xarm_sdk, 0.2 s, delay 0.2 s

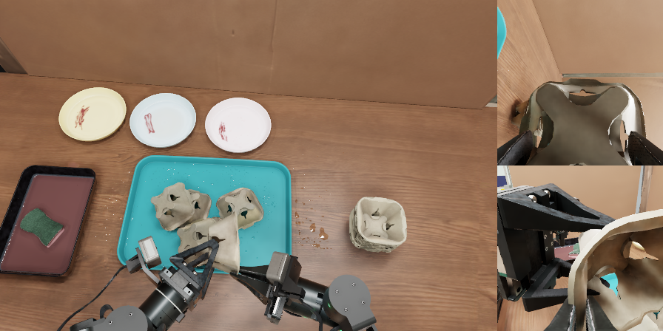R 175 -27 230, 27 96 -6, 96 -27 -3, 8. L 205 20 237, 82 -56 -8, 4 -9 100, 61. Camera 51 -42 847, 47 2 -88, 7 -100 2
right.set_servo_cartesian([175.5, -27.0, 229.8, -148.1, -86.3, 42.4])
right.set_gripper_position(74)
left.set_servo_cartesian([205.2, 20.3, 236.7, 94.5, -2.9, 55.3])
left.set_gripper_position(552)

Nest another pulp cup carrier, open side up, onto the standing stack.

right.set_servo_cartesian([178.0, -35.8, 231.0, -171.1, -86.0, 64.0])
right.set_gripper_position(0)
left.set_servo_cartesian([208.6, 53.8, 234.1, 98.8, -3.7, 52.8])
left.set_gripper_position(778)
